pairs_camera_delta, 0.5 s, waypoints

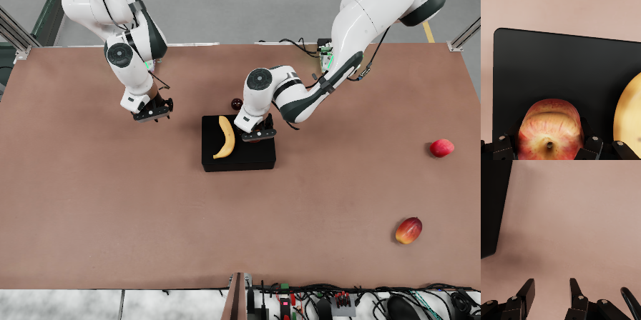R -321 -176 990, 1 33 94, -95 29 -9, 45. L 55 -106 1000, 1 33 94, -99 14 -4, 65. Camera 1043, -1 -33 -94

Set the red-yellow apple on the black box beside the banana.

R: position x=+0 y=+0 z=+0 rotation rx=+0.1 ry=-0.8 rz=+0.2 grip=-1 | L: position x=+0 y=-1 z=+0 rotation rx=-0.1 ry=+0.1 rz=-0.5 grip=+24
